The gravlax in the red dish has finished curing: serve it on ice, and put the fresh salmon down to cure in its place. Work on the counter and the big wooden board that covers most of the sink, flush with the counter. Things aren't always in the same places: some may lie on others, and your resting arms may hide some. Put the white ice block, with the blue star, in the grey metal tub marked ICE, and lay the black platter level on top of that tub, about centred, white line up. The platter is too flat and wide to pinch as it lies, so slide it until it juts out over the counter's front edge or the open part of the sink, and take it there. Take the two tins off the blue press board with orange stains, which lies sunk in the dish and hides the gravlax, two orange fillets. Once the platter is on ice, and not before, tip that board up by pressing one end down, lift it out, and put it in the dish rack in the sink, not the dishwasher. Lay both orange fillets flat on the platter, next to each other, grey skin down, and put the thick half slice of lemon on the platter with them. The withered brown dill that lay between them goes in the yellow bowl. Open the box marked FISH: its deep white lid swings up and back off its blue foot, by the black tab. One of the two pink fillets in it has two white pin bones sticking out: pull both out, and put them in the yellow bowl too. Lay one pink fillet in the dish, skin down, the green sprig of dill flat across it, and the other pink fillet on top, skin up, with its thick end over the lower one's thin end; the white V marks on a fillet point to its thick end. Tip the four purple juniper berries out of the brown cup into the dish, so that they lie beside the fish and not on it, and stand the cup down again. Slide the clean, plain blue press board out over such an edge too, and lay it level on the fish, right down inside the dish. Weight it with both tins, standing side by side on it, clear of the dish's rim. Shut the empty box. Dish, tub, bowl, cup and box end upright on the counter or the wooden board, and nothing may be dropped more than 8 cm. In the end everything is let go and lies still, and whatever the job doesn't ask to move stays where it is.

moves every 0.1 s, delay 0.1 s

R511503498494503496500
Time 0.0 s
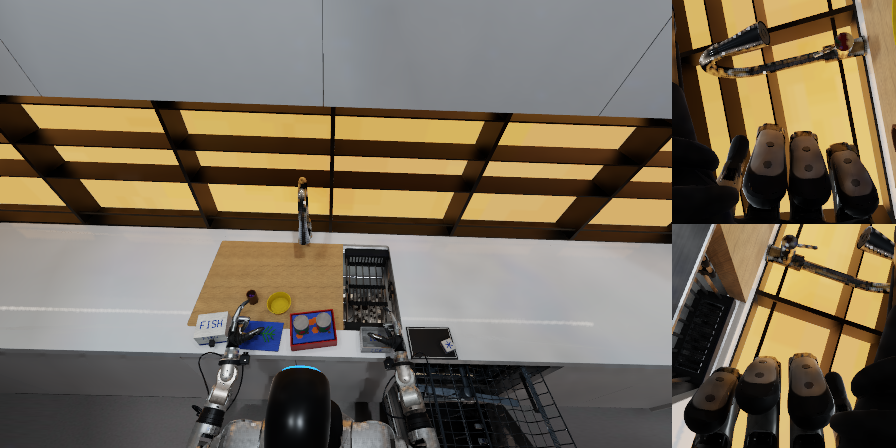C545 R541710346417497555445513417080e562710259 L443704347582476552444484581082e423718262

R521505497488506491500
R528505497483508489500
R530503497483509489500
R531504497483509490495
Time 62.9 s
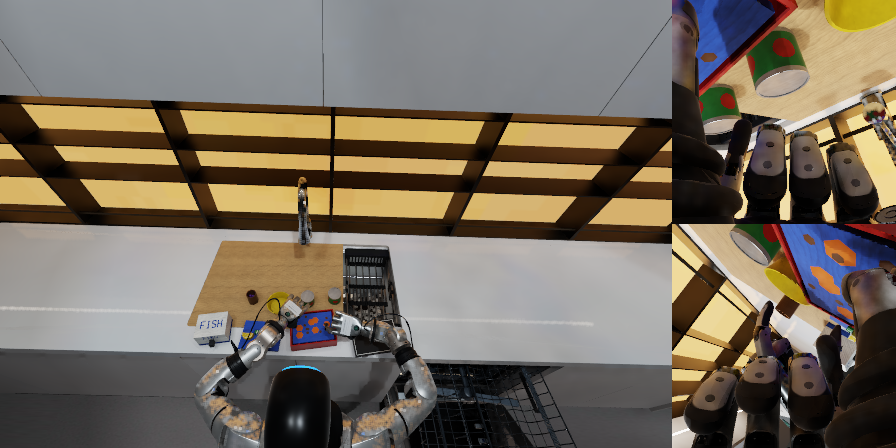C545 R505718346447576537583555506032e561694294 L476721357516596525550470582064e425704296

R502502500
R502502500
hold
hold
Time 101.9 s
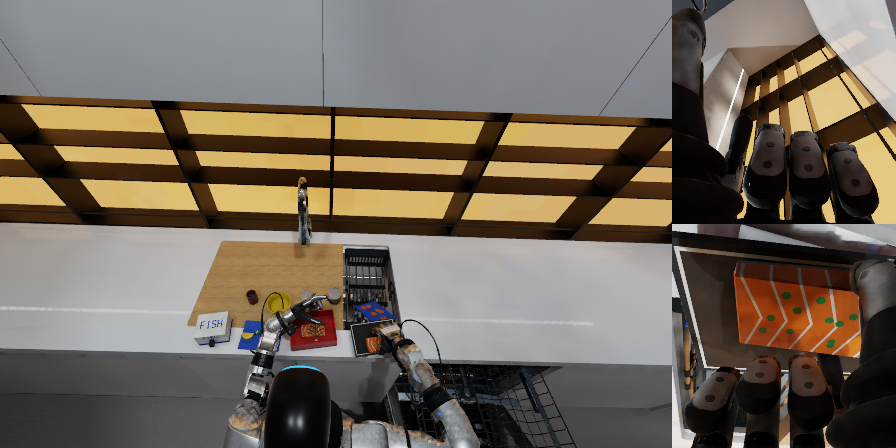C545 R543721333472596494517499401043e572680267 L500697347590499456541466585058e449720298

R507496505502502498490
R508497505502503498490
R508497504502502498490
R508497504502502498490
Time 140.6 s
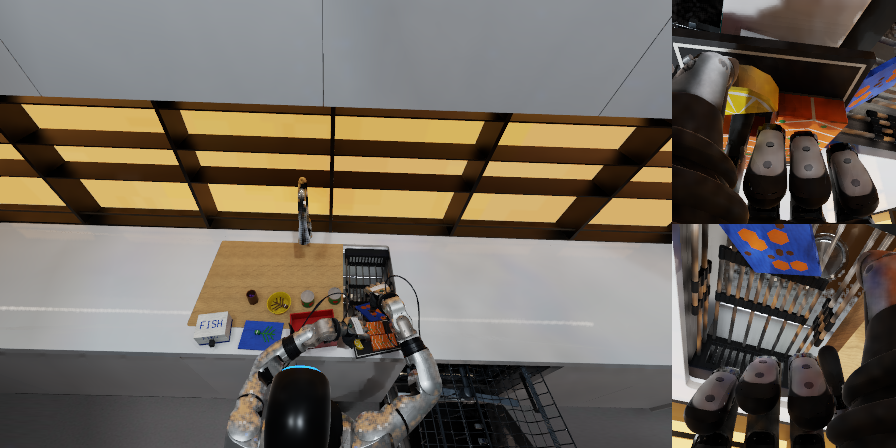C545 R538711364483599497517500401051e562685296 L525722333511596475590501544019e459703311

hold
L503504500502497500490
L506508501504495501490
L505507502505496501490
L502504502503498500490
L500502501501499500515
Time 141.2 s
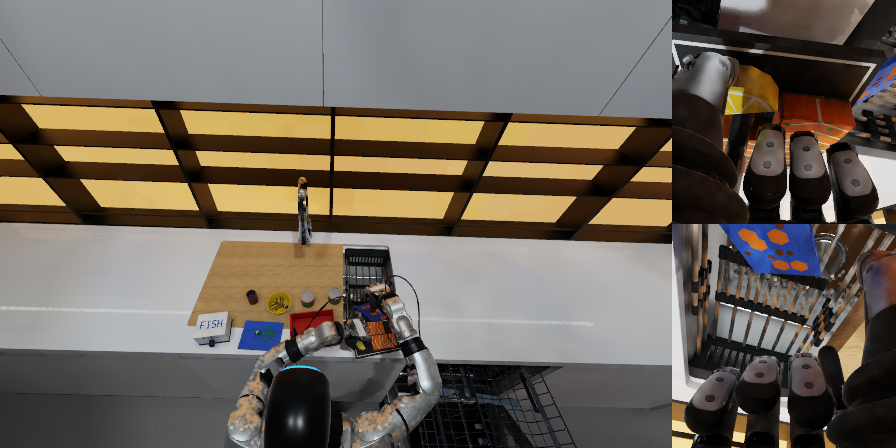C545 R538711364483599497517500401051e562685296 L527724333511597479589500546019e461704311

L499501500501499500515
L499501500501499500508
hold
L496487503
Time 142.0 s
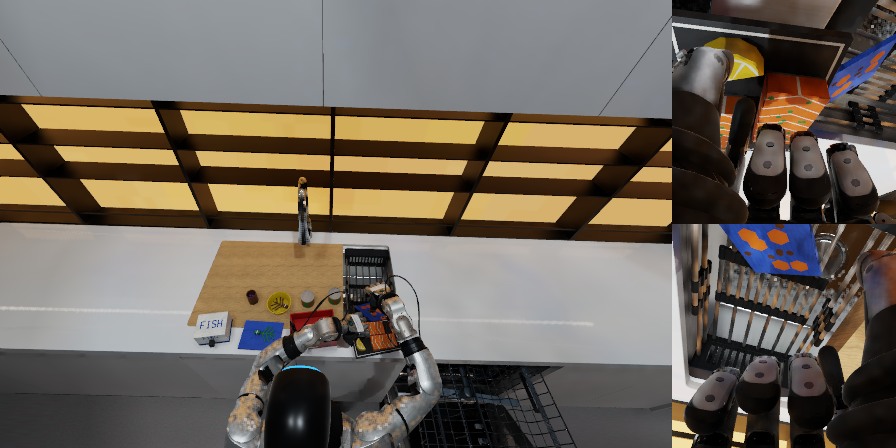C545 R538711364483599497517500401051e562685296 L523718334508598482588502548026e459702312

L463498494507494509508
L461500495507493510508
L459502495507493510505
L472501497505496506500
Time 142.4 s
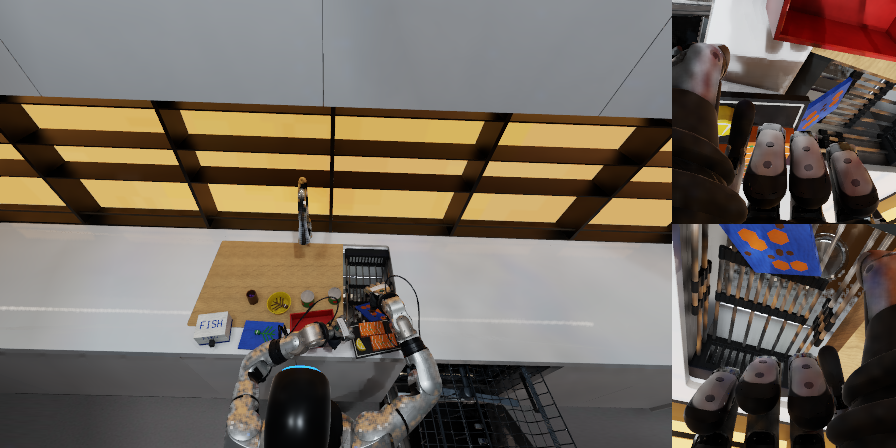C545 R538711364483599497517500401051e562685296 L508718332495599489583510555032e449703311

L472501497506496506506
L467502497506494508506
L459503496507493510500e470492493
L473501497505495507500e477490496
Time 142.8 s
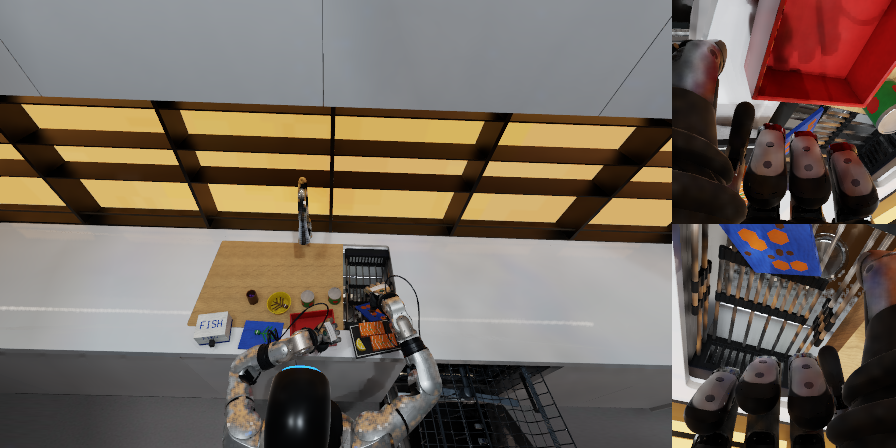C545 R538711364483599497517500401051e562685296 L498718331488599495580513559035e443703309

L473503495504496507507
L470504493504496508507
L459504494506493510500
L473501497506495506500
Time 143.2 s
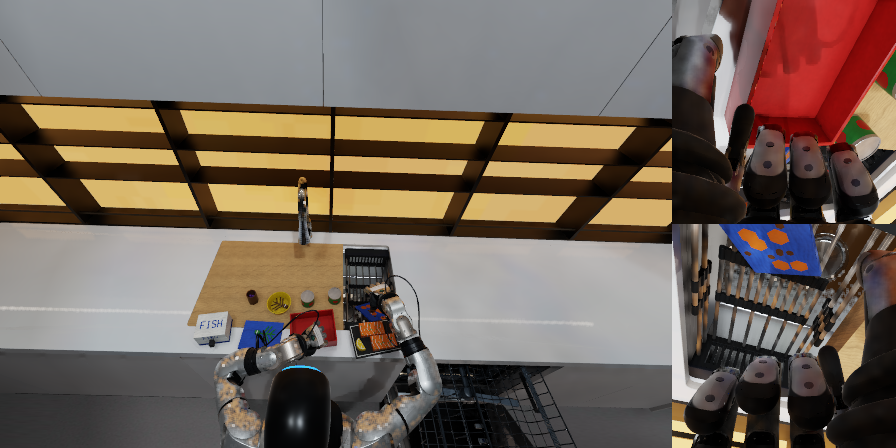C545 R538711364483599497517500401051e562685296 L487719329477597499575518564040e434700306

L473501498506495506506e479489489
L467502497506494508506e475486485
L459504495507493510500
L476503495504497506500
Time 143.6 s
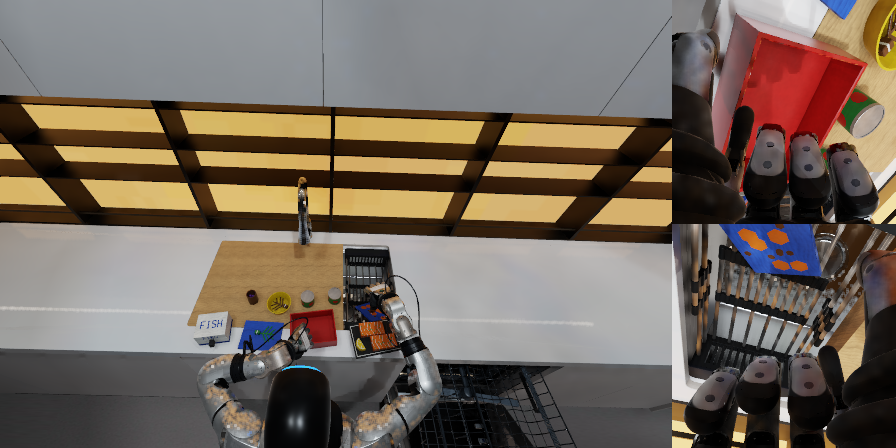C545 R538711364483599497517500401051e562685296 L473720327466594505567521571044e425696300

L474502497505496506506
L468501498507495508506
L459503496508493510500
L474500498506497507500
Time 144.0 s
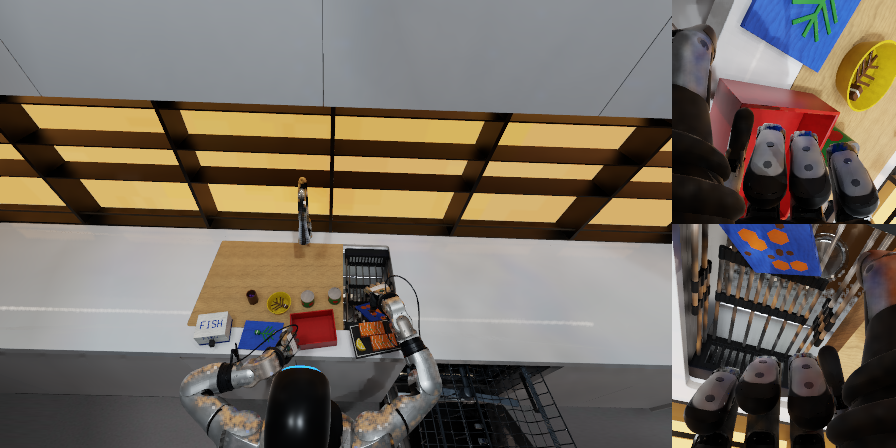C545 R538711364483599497517500401051e562685296 L464721326458591507562523575047e419694294

L474500498506497507506
L468501498507496508506
L459503496508493511500
L475500498507497507500
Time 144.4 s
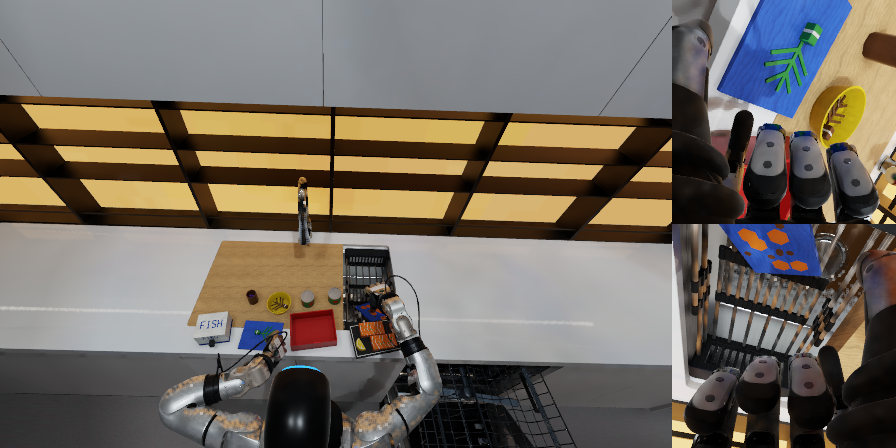C545 R538711364483599497517500401051e562685296 L452723324449586509555525580051e413689284

L476495501509498507506
L468492502511497510506
L461496497510496512500
L476492502510499508500
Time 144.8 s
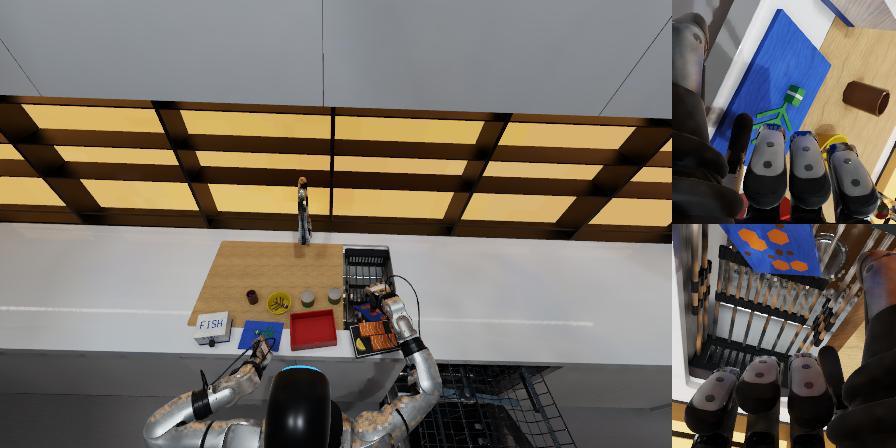C545 R538711364483599497517500401051e562685296 L441726321441580508547527584056e410688273

L476488506512499508506
L471490505512498509506
L460495500511496513500
L470489507511498511500
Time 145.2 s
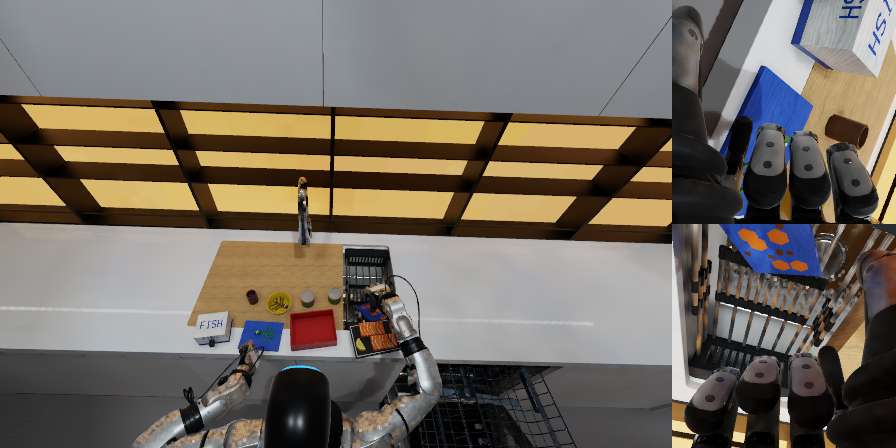C545 R538711364483599497517500401051e562685296 L431726319435575511541524588060e410685262

L468493503508497512506
L464498499506496512506
L456502494506494514500
L469499497504497511500
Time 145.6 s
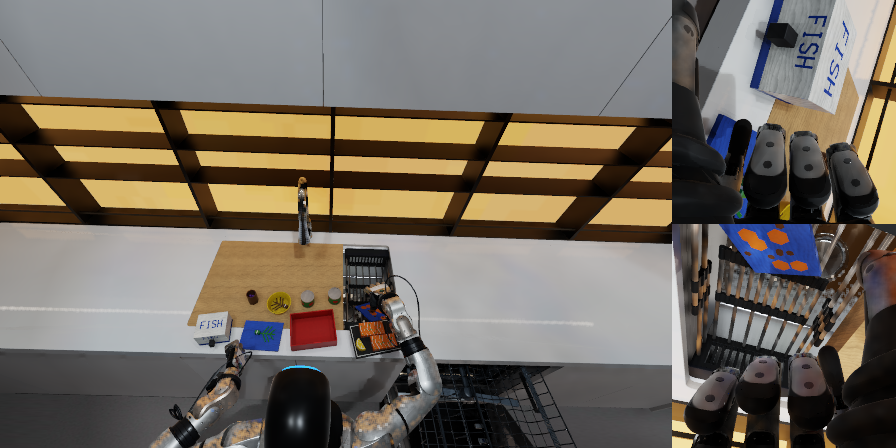C545 R538711364483599497517500401051e562685296 L420725320427566514534518592064e412690253

L470502497504497511500
L469506496504497511500
L467509494504496511500
L472508494502497510500
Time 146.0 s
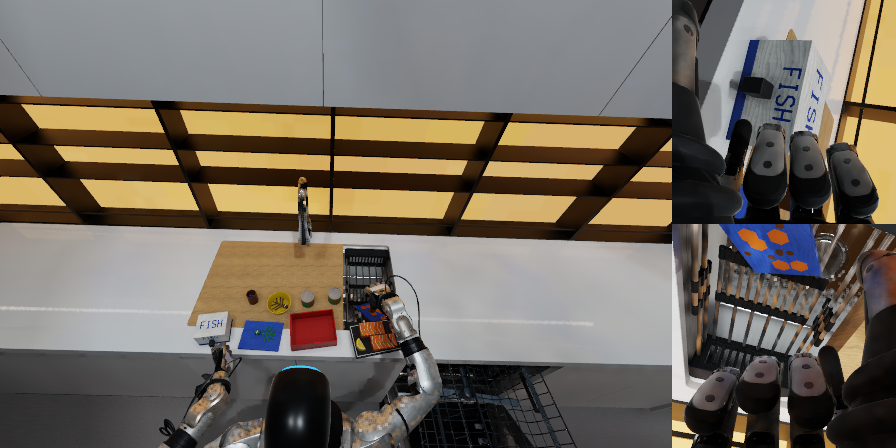C545 R538711364483599497517500401051e562685296 L410726319419557515528515595064e414692248

L480506495501498507500
L487509498499498505500
L491511500499499504500e497496507
L493512500498499504500e496495508
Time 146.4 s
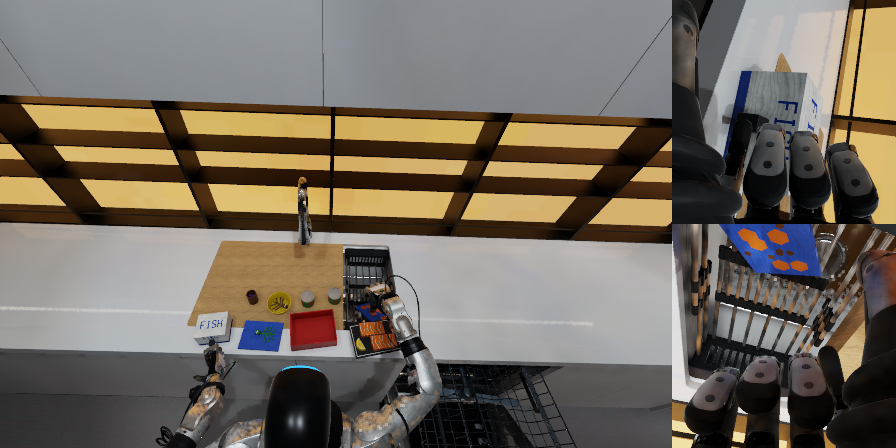C545 R538711364483599497517500401051e562685296 L404728319416552515525513596064e415694246

L493511498498499503500
L493511498
L493510499499500503500
L494509499499500503500
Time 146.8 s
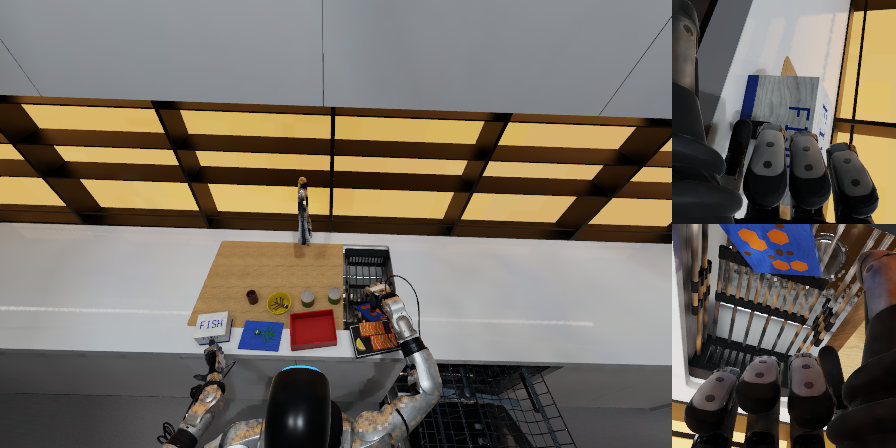C545 R538711364483599497517500401051e562685296 L402731320415551514524513596064e414694249

L495508499499500503500e496494507
L496506497498500503500e496491507
L496504496498499502500
L496504494
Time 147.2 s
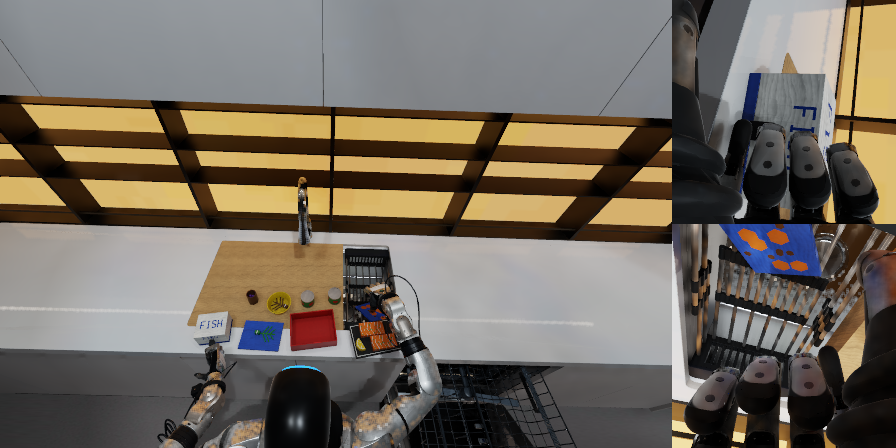C545 R538711364483599497517500401051e562685296 L402733322415550516525512596064e413694251

L497503495
L497502496
L497502496
L497502496
L498502496
L498502496
L498501496
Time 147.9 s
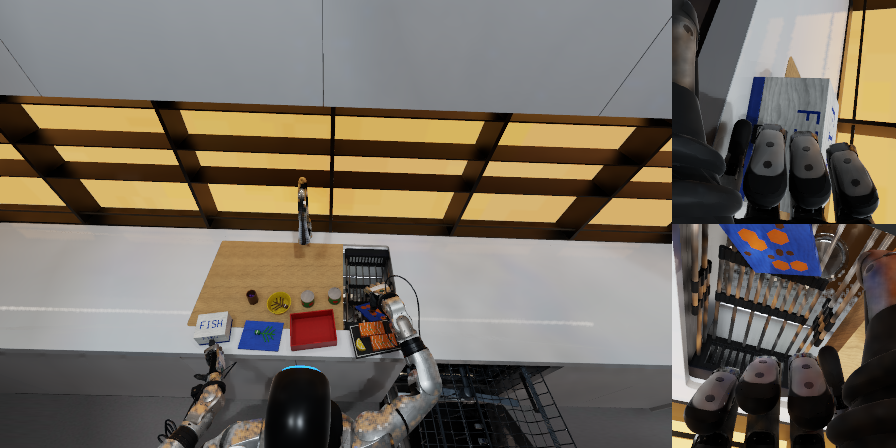C545 R538711364483599497517500401051e562685296 L402733321415550515524513596064e413694251

L498501496
L498501497
L498501497
L498501497
L498502496
L498502496
L498502496
L498502496
L498501496
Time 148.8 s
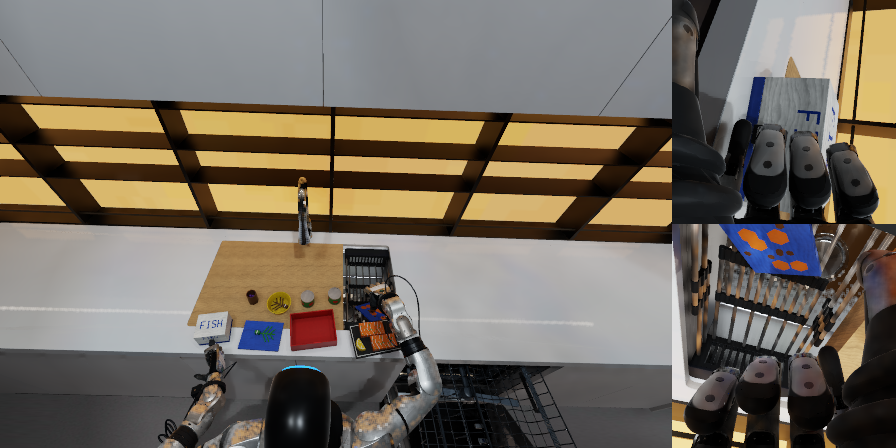C545 R538711364483599497517500401051e562685296 L402733321415550514524513596064e413694251

L498501497
L498500499
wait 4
L498501505
L497503510500501502500
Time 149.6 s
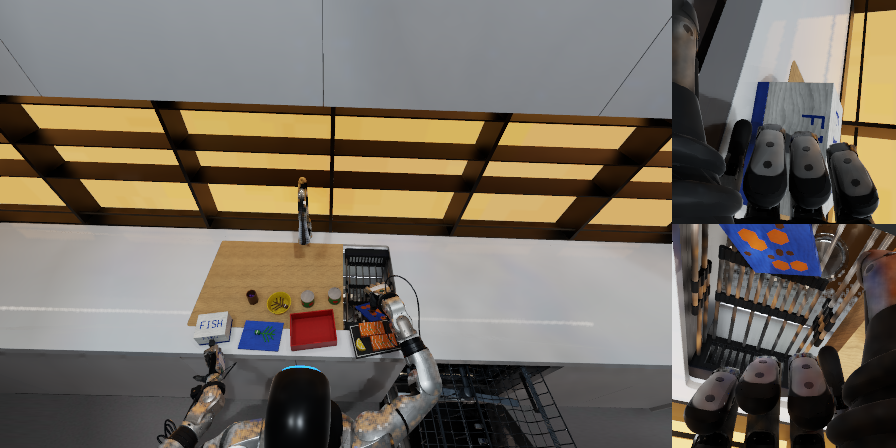C545 R538711364483599497517500401051e562685296 L401734321414550514523514596064e413694251

L497505513
L497505511e496498516
L499504506e496495512
L500504501
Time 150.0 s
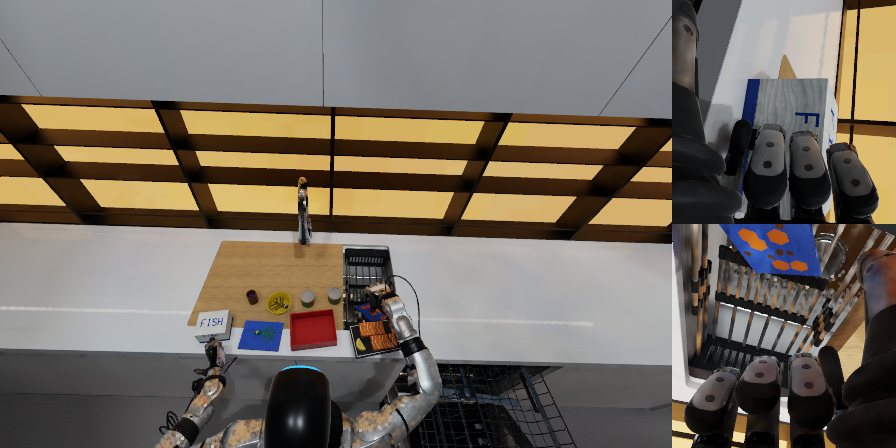C545 R538711364483599497517500401051e562685296 L400734325413547515524514596064e412695255

L500496500
L500486502
L500476505
L500472508
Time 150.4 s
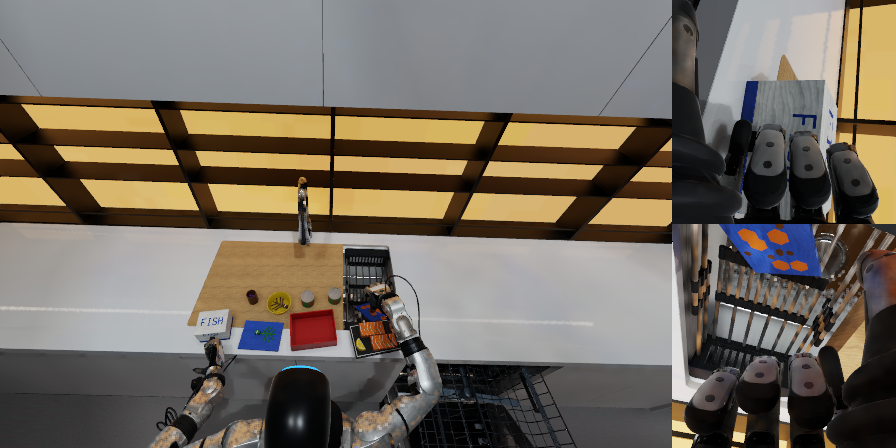C545 R538711364483599497517500401051e562685296 L400732325413548514524516596064e411691257

L500470513
L500469516
L499470520504499498500
L498474522507498497500
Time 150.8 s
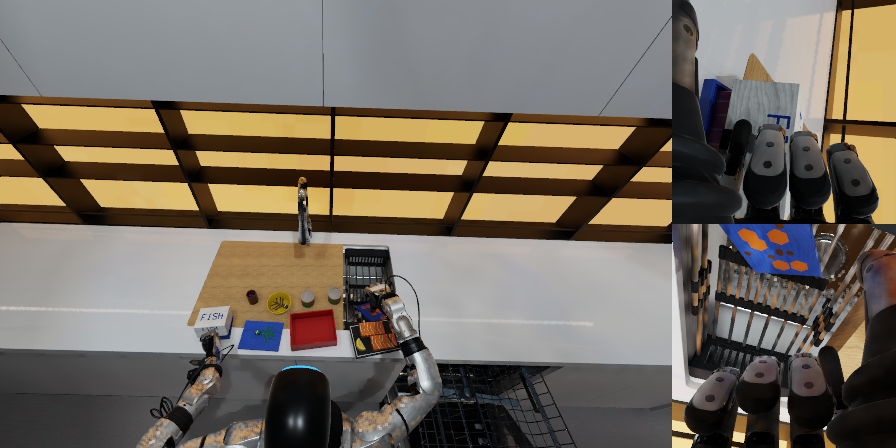C545 R538711364483599497517500401051e562685296 L399722329413548513523516596064e410685259

L497478525509497496500
L496483526510497496500
L495491525506497496500
L493496525502498497500
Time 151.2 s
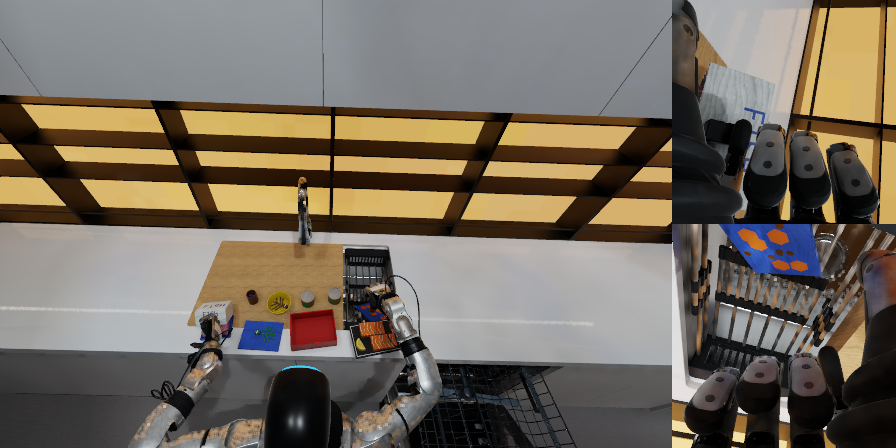C545 R538711364483599497517500401051e562685296 L399713340415549518522502597064e410683266

L491504520498498499500e500513518
L491511516494498500500
L492508516489499501500
L492502518486499501500
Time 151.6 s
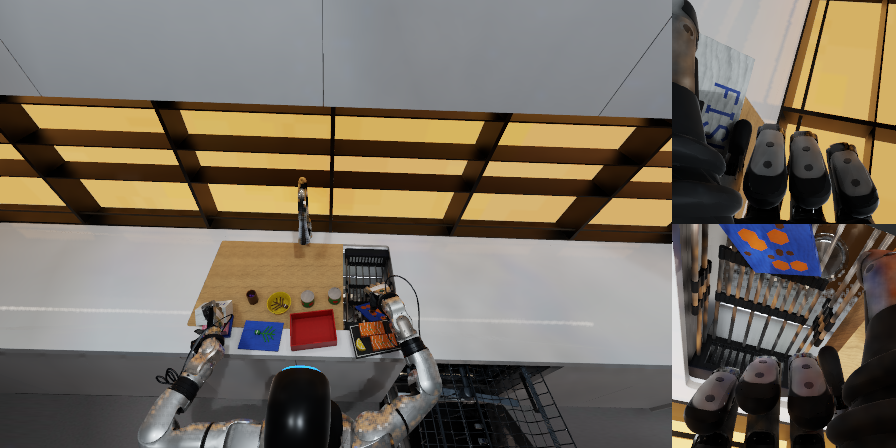C545 R538711364483599497517500401051e562685296 L399711349417552519522499598064e410686273

L493504509487499500500
L494506501492498500500
L498494488496499500500
L501484480497499500500
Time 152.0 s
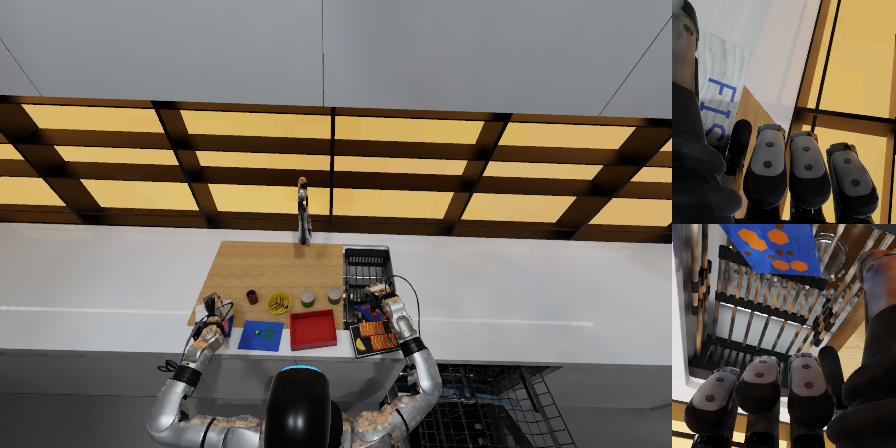C545 R538711364483599497517500401051e562685296 L397711353416553514522509597064e411688278

L508480497
L515476523503501498500
L512480531
L498492514497497503500
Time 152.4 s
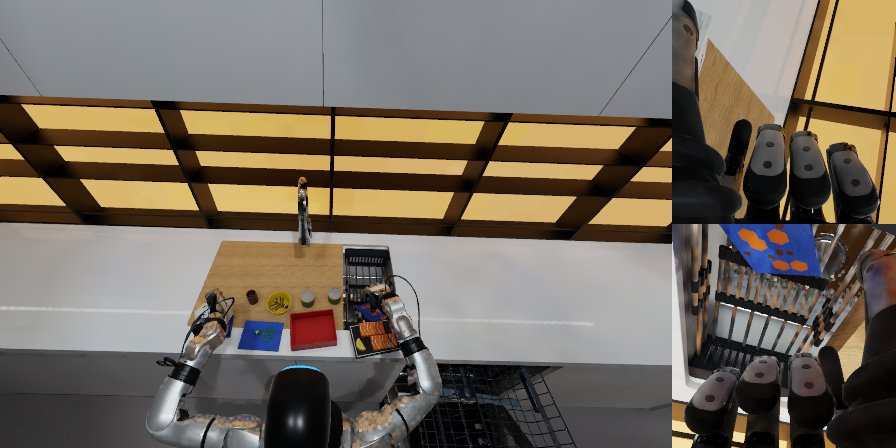C545 R538711364483599497517500401051e562685296 L402704355418555516524508597064e412686280

L497496511497497503500
L499494513
L502491515
L500493512
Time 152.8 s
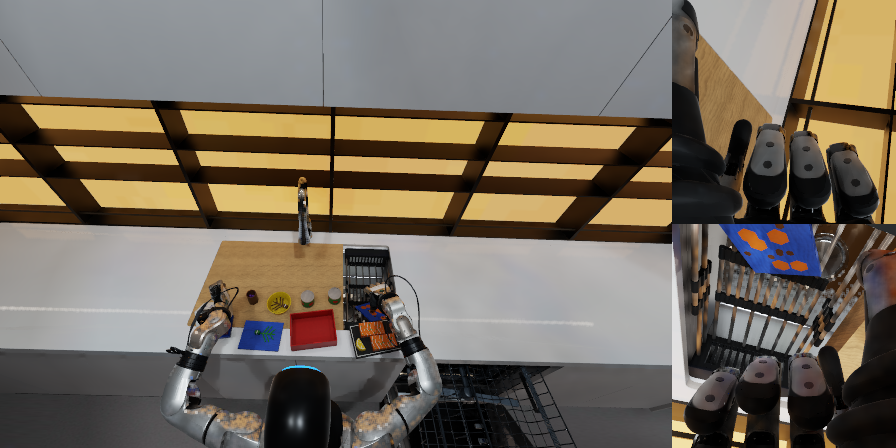C545 R538711364483599497517500401051e562685296 L403702361417554513522511597064e414688288

L500494509
L500493508
L501493508
L501492509
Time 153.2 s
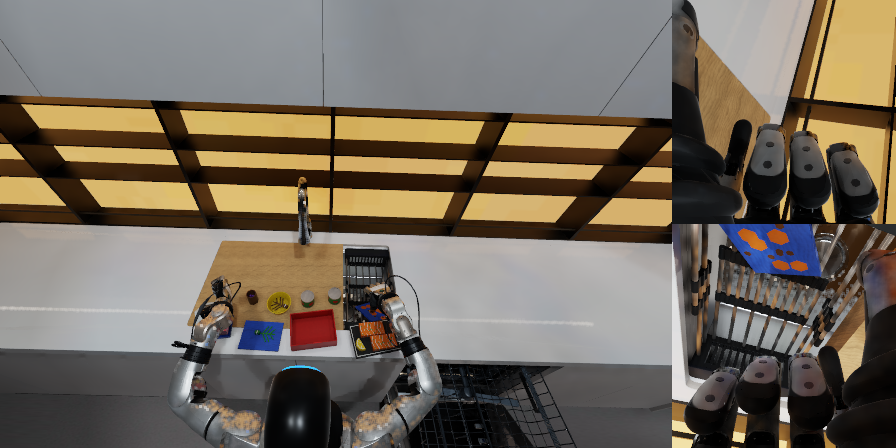C545 R538711364483599497517500401051e562685296 L403702363417554512521512597064e416689291

L501492509
L501493507
L501494504
L501494502
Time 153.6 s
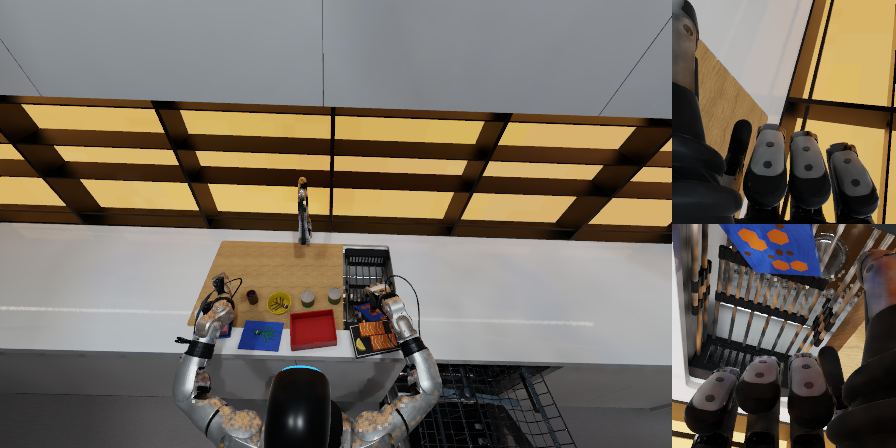C545 R538711364483599497517500401051e562685296 L403701365416554511520512597064e418688294

L501494502
L501494502
L501493502
L501494502
L501494502
L501494502
L501494502
L501494502
L501495502
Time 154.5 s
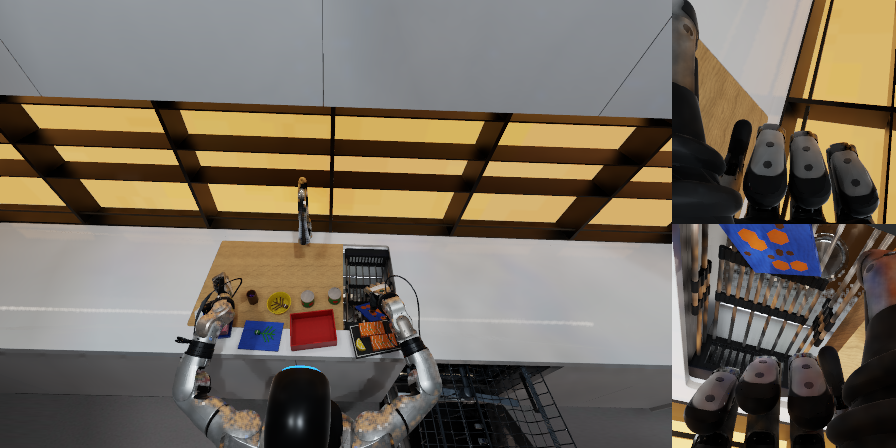C545 R538711364483599497517500401051e562685296 L403701366416553511520512597065e418688294

L501496501
L501498501
hold
hold
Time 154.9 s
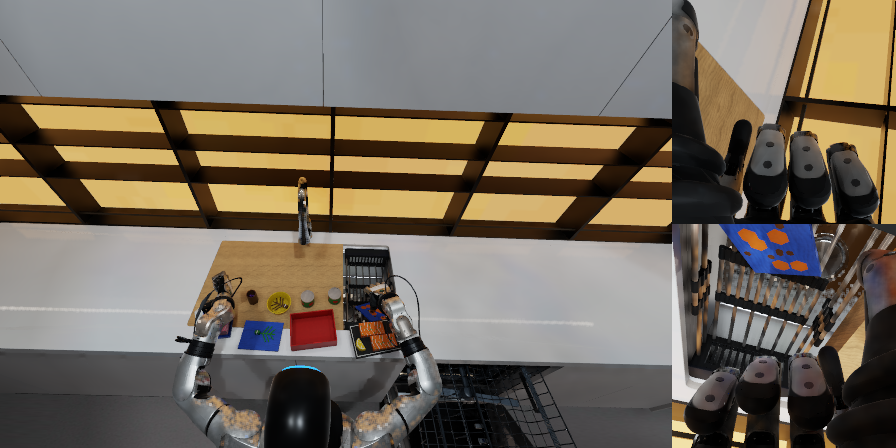C545 R538711364483599497517500401051e562685296 L404700366416553511521511597065e418688294

hold
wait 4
L498505486504502497500
L496511472508504494500
L500510467513506490500
